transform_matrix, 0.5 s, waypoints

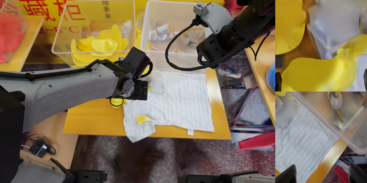R 337 -172 220, 34 6 -94, 59 -79 17, 64. L 311 66 28, 35 0 -94, -1 -100 0, 97. Camera 48 9 551, 45 3 -89, 4 -100 -2
right matrix: 0.731 0.589 0.345 0.337 0.609 -0.791 0.060 -0.172 0.308 0.166 -0.937 0.220; gripper: 0.064
left matrix: 0.935 -0.013 0.354 0.311 -0.014 -1.000 -0.001 0.066 0.354 -0.004 -0.935 0.028; gripper: 0.097

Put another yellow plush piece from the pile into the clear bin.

right matrix: 0.732 0.589 0.343 0.337 0.608 -0.792 0.061 -0.172 0.307 0.164 -0.938 0.219; gripper: 0.065
left matrix: 0.949 -0.014 0.315 0.309 -0.020 -1.000 0.016 0.069 0.315 -0.022 -0.949 0.014; gripper: 0.093
